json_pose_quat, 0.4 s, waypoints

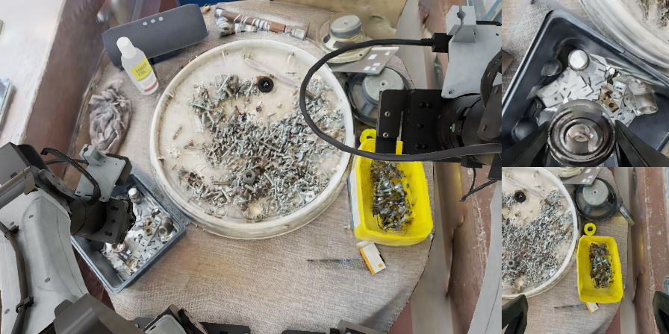R 271 -170 317, 47 0 -88, 1 -100 1, 98. L 191 267 80, 22 -8 -97, -16 -99 4, 51. Camera 58 1 718, 35 6 -93, 8 -100 -4
{"right": {"position": [0.271, -0.170, 0.317], "rotation": [0.002, 0.970, 0.006, 0.243], "gripper": 0.098}, "left": {"position": [0.191, 0.267, 0.080], "rotation": [0.031, 0.990, -0.077, 0.112], "gripper": 0.051}}

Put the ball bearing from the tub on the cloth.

{"left": {"position": [0.198, 0.269, 0.099], "rotation": [0.013, 0.989, -0.083, 0.124], "gripper": 0.039}}
